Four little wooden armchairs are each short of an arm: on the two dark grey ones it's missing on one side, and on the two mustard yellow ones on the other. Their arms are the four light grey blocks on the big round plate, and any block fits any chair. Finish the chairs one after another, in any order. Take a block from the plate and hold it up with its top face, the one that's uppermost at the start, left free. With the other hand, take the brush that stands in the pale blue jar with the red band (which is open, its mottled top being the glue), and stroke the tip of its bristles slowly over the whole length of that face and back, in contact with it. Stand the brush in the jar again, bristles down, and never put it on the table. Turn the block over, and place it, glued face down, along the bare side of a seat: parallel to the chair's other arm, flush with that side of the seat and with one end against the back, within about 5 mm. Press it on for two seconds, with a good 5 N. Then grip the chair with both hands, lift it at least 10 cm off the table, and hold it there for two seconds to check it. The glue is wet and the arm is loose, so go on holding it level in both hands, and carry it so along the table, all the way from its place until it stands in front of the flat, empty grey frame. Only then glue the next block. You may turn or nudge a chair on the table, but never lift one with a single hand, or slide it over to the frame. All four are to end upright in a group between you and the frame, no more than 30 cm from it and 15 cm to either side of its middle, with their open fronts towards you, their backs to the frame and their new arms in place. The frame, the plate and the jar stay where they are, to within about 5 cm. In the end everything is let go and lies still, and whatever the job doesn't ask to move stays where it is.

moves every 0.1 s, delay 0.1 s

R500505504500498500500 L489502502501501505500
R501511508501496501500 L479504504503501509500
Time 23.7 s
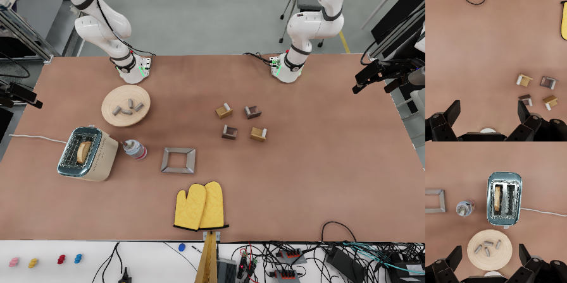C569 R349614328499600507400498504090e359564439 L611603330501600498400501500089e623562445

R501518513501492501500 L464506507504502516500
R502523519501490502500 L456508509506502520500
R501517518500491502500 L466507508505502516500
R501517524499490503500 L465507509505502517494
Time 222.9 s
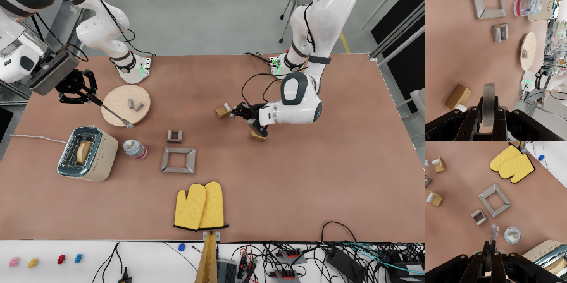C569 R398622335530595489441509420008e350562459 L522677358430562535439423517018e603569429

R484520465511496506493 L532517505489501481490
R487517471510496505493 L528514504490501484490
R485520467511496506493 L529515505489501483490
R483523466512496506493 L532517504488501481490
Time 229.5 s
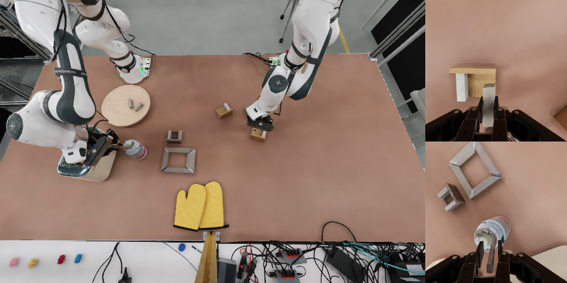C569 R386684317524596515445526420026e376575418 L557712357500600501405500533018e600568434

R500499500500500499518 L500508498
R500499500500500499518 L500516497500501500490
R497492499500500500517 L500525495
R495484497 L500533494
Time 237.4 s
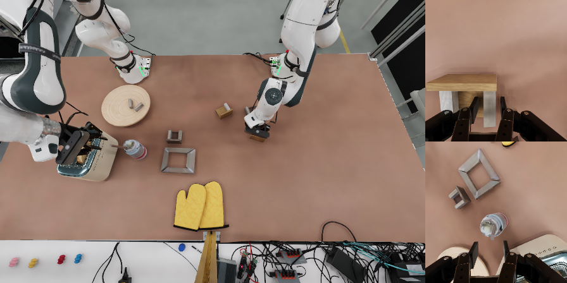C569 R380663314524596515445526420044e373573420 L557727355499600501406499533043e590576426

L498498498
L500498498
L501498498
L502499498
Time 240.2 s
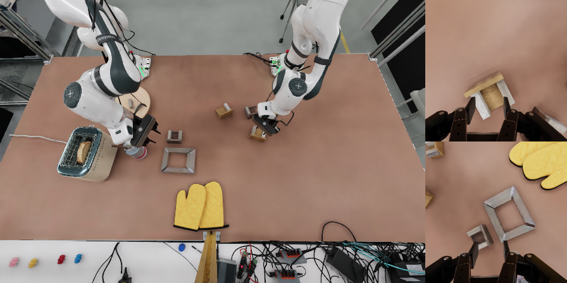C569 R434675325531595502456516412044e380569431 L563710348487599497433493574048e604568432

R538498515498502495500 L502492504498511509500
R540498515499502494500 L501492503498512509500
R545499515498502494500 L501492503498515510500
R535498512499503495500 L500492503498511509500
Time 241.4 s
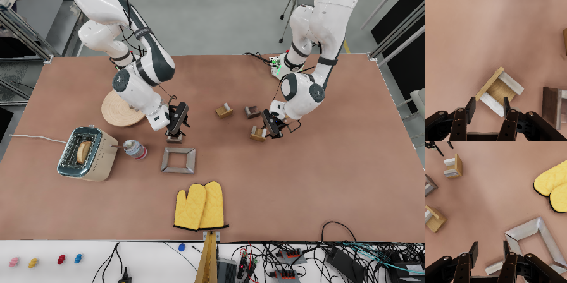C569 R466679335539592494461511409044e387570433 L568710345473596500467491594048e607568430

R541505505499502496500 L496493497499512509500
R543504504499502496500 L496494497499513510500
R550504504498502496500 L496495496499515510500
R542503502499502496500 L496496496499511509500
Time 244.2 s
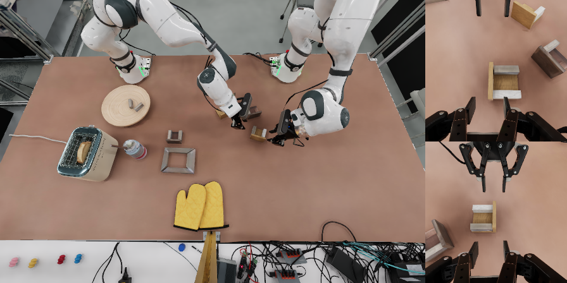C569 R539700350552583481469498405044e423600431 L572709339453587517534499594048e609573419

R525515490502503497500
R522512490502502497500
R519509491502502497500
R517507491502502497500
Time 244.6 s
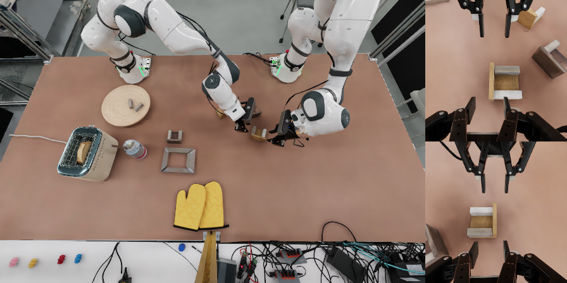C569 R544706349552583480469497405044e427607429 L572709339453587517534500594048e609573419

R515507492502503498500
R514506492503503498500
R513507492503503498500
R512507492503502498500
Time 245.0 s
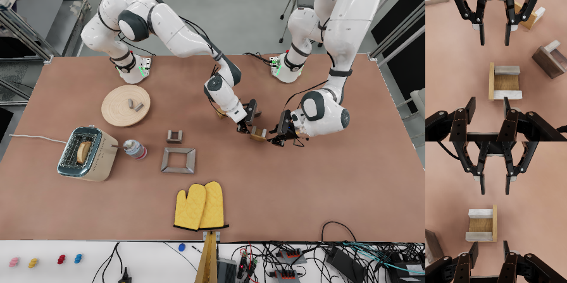C569 R547708348553582480468497405044e429611428 L572709339453587517534500594048e609573419

R511505492503502498500
R509503493503502498500
R508501494503502499500
R507499496503502499500
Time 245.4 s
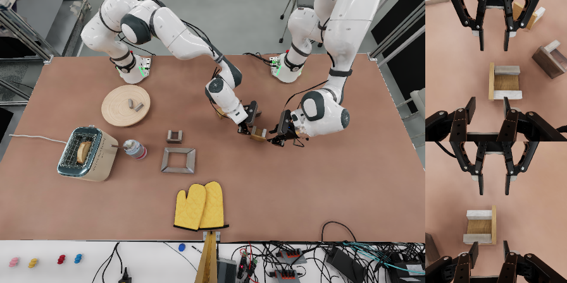C569 R548710348553582480468497405044e430614428 L572709339453587517534500594048e609573419

R506499496503502499500
R505499496503502499500
R504500496502502499500
R503500496
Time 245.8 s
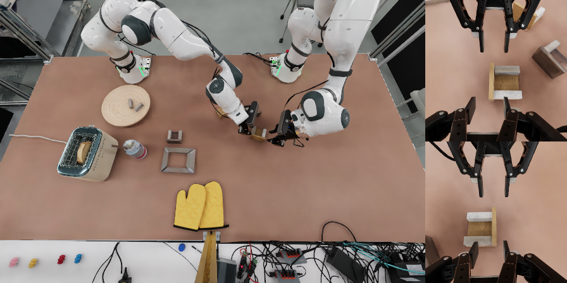C569 R549710347554582480467499406044e430615427 L572709339453587517534500594048e609573419

R502501498
hold
hold
hold
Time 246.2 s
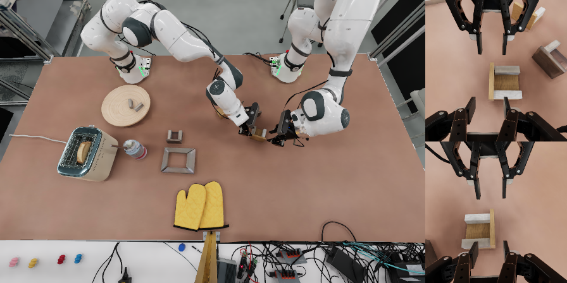C569 R550710346554582480466500406044e430616427 L572709339453587517534500594048e609573419

hold
hold
hold
hold
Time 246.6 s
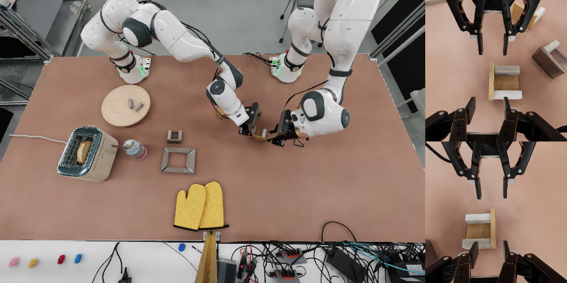C569 R550710346554582480466500406044e430616427 L572709339453587517534500594048e609573418

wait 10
R503504499500499500500 L496506502
R507509497 L492512503500499500500
R511513495 L489517504
R513516494 L489521505
R513516494 L492519505
R513517494 L494517505499500499494
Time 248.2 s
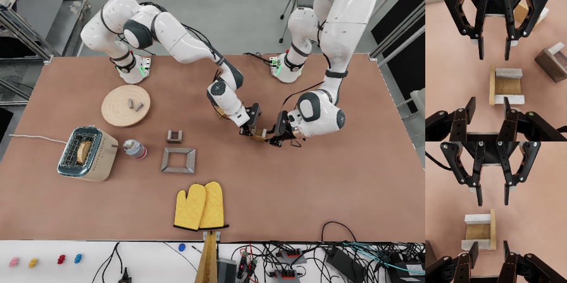C569 R551712346554582481467500406044e430618426 L569712339453586517532499595048e607574417

R512516494 L495514504499500500494
R511514495 L495513503499500500494
R511513495500499500495 L495512504499501500495
R511513495500499500495 L496513504
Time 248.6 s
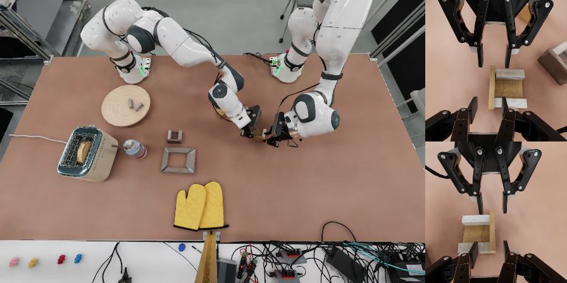C569 R553715345554582481467500406044e431623425 L567715340453587517531499595042e606576416

R511513496500499500495 L495513504
R510511496 L496511503
R508509497 L497509503
R507507497 L498506502
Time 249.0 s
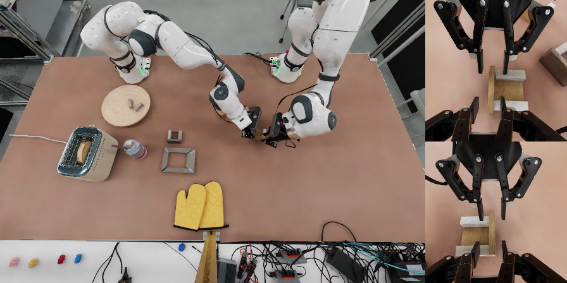C569 R554717345554582481467500406039e432626424 L566717340453587517531498595037e605576415

R505506498 L499505501
R505506498 L499504501
R504506498 L499504501
R504505498 L500504502
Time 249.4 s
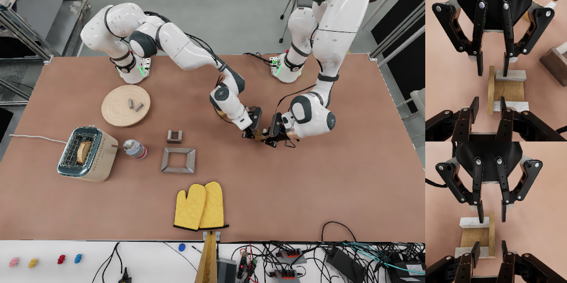C569 R555717344554582481467500406039e432627424 L566718340453587517532499595037e604577415

R503504498 L500503502
R502502499 L501502502
hold
L502499500
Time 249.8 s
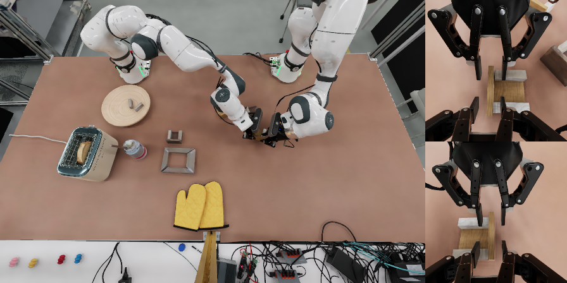C569 R556719344554582481467500405039e432630424 L566719341454587516533500595037e604577415

R499498501 L502498500
R499499501 L501498500
R499499501
R499499502 L499498501
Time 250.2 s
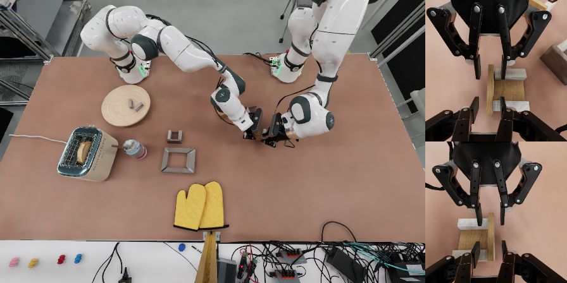C569 R556719344554582481468500405039e432630424 L566719341453587516532500595037e604577414

R499499502 L499498501
R499499502 L499498500
R498499501
R498500501
R498500500
R498500501
R498500501
R498500501
R498500501
R498500501
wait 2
R499498501501500500462 L500500501500500500462
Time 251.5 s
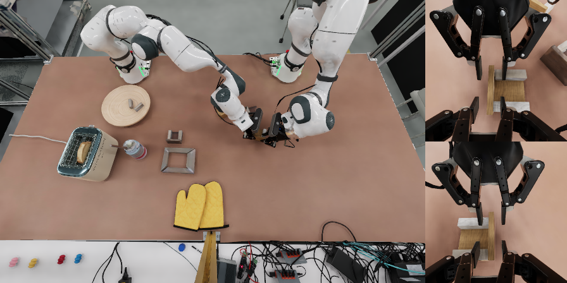C569 R556719344554582481467499405039e432630424 L566719341453587516532500595037e604577415

R500498501501500500462 L501500501500500500462
R500498501500500500463 L501500501501500500463
R500499501500500500480 L501500501501500500478
R500500501501500500491 L501500501500500500490
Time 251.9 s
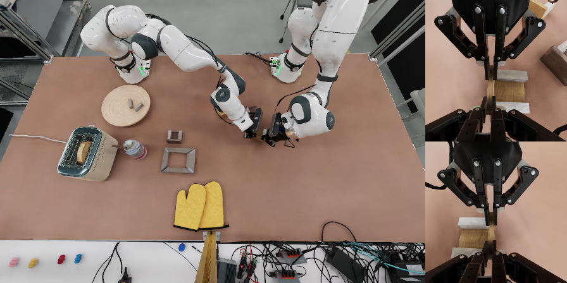C569 R556718344554582481467500405010e432630424 L566719341453587516532500595010e605577415

R500500501500500500491 L501500501500500500490
R500500500500500500491 L501500501500500500490
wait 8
R500489500 L501489500
R500478500 L501478500
R500465500 L501465500
R500456501 L501455501
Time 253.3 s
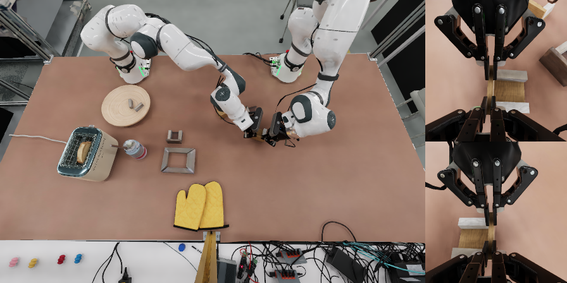C569 R556716344554582481467500405010e432628424 L566716341452586516532500595010e606576416

R500451502 L500450502
R500450503 L500449503
R499452504 L500451503
R499454504 L499452503
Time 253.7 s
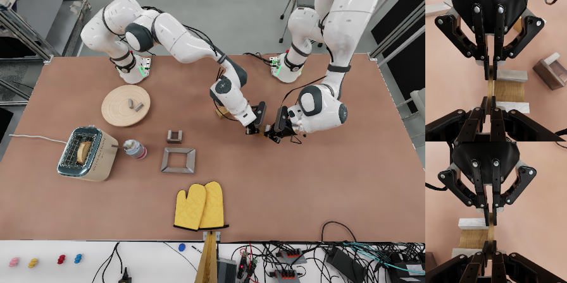C569 R556702343554582481467500405010e431620425 L566702340451586516532501595010e610570423

R499458503 L499457503
R499462503 L499461502501500497490
R500476502 L500474501501500497490
R500488502 L500486501501501497490
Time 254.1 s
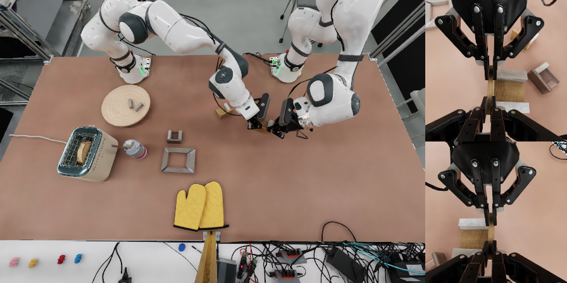C569 R556688344554582482468500405010e429613427 L566689341450585516532501595010e615567430

R501498501 L500496500501501497490
R501503500 L500502499501501496490
R501504500 L500502499501501496490
R501503499 L500502498500501496490
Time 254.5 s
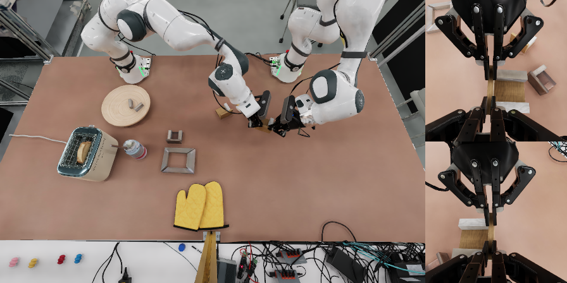C569 R556686344555582482467501405010e428611427 L566686341450585516532501595010e616566432

R501503499 L500501498500500497490
R500502497 L500501497
R500501497 L500500496
R500501497 L500500496
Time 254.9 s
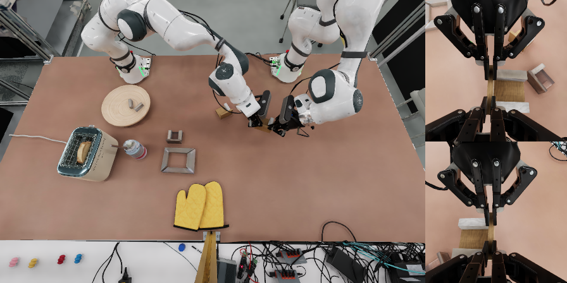C569 R556686345554582482467501406010e428611428 L566687342452586517532500595010e616566432

R501501497 L500501496
R501502498 L500501497
R501502498 L501501497
R501502498 L501501497
R502502498 L501501497
R502502499 L501501497
R502502499 L501501498
R502502499 L501501498
R502501499 L501501498
L501500498
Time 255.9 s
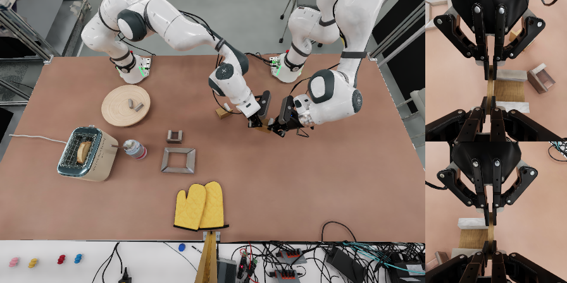C569 R555686344554582481467499406010e428611428 L566687341453587516532500595010e615566432

hold
hold
hold
hold
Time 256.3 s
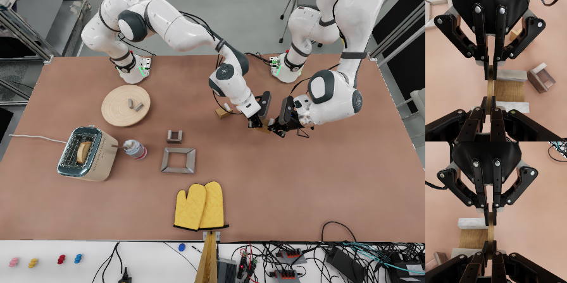C569 R556686344554582481467499405010e429612427 L566687341453587516532500595010e615566431

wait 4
R488500501501498500491 L487499500
R476500500501497500491 L475499500500498500490
R461500499501496500491 L461500499500497500490
R448500501502495500491 L448500502501496500490
R452498505502496500491 L452499505502497501490
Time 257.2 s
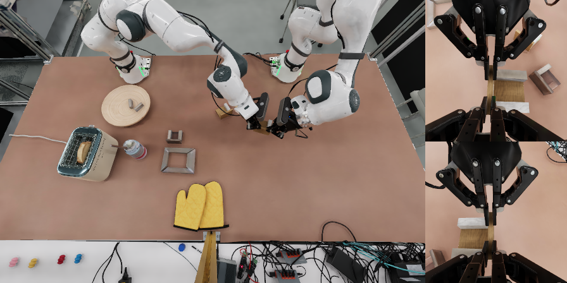C569 R552687341554582481469498405010e427610426 L563687339454588513530501595010e614566431

R448497508503495499491 L447498508502497502490
R446496509502495499491 L445498509502497503490
R454496510502496499491 L453498510502497504490
R450496510502496499491 L449499510502497504490
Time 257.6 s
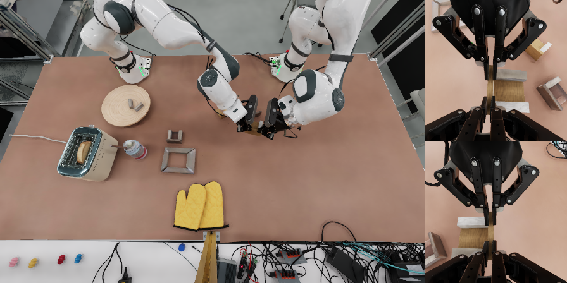C569 R540687340554582483473498404010e421601426 L551687338455589511526501597010e610567430

R447496510502496499491 L447499510502497504490
R455497509501496498491 L454499509502497503490
R451496509501496498491 L450499508502497503490
R448496508501496498491 L447499508502496503490
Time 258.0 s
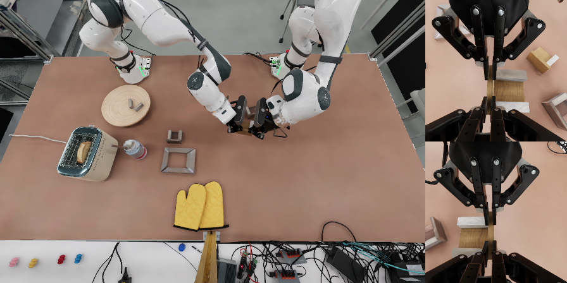C569 R530687339554583486477499403010e415594425 L540687338454588510523501597010e607569429

R455496509501497499491 L454499508502497504490
R451496509501496499491 L450499509502497504490
R448496509501496498491 L447499509502497503490
R455496509501496498491 L455499509502497503490
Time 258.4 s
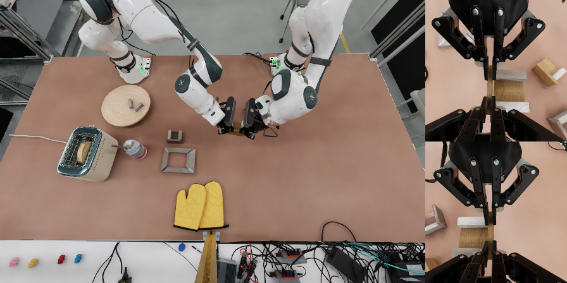C569 R519687339555583488480499402010e409588425 L530687337454588508519501598010e603570427

R451496509501496498491 L450499509502497503490
R448496509501496499491 L447500509502496503490
R456496510501497499491 L455500510502497503490
R452496510501496499491 L451500510503497503490
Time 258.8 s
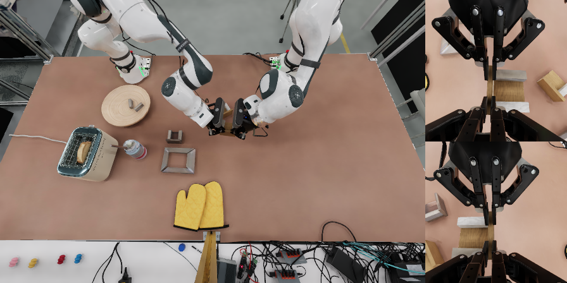C569 R508687338555583490484499401010e404583425 L519687337453588506516502599010e599572426

R449495510501496498491 L448500510503497503490
R456495510501496498491 L455500510503497503490
R452495510501496498491 L451500510502496503490
R449495510501496498491 L448500510502496503490
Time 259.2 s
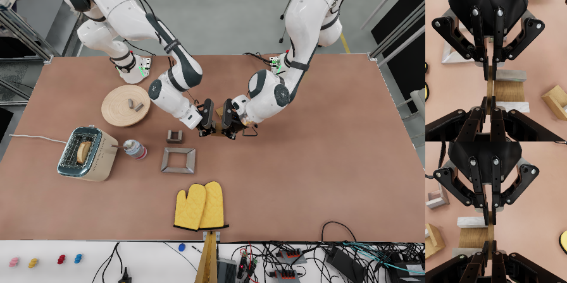C569 R497687337555583492488499401010e398580425 L508687337453588505512501599010e594575425

R457495511501497498491 L456500510502497503490
R453495510501497498491 L452500510502497503490
R450495509501497497491 L449500509502497502490
R458495510501497497491 L457500509502497502490
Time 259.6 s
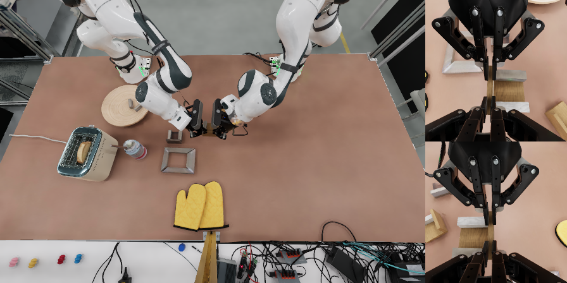C569 R486687337555583495492499400010e393576426 L497687337452588503508501600010e589578423

R453497509500497497491 L452502509502497502490
R451498509500497498491 L450503508501497501490
R460498509500498498491 L459503509
R461506509500498498491 L460512509501498501490
